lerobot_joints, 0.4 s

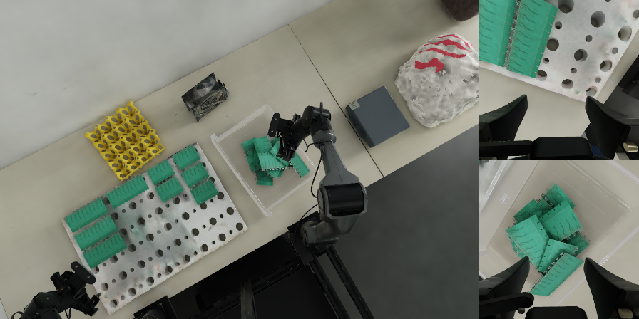R joints -23 104 -67 20 65 -77, 306 -354 103, 1 31 -95, 69 -69 -22, 77. L joints 29 84 -49 0 61 97, 203 407 128, -1 0 -100, -93 -38 1, 82. Camera 194 -121 1111, 13 -8 -99, -48 -88 0
{"right_j1.pos": -22.8, "right_j2.pos": 104.0, "right_j3.pos": -66.8, "right_j4.pos": 20.5, "right_j5.pos": 65.4, "right_j6.pos": -76.9, "right_grip.pos": 77, "left_j1.pos": 29.3, "left_j2.pos": 83.6, "left_j3.pos": -48.7, "left_j4.pos": -0.1, "left_j5.pos": 61.0, "left_j6.pos": 97.0, "left_grip.pos": 83}

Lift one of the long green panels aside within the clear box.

{"right_j1.pos": -22.1, "right_j2.pos": 105.2, "right_j3.pos": -65.3, "right_j4.pos": 23.4, "right_j5.pos": 66.0, "right_j6.pos": -83.9, "right_grip.pos": 78, "left_j1.pos": 29.3, "left_j2.pos": 83.6, "left_j3.pos": -48.7, "left_j4.pos": -0.1, "left_j5.pos": 61.0, "left_j6.pos": 97.0, "left_grip.pos": 83}
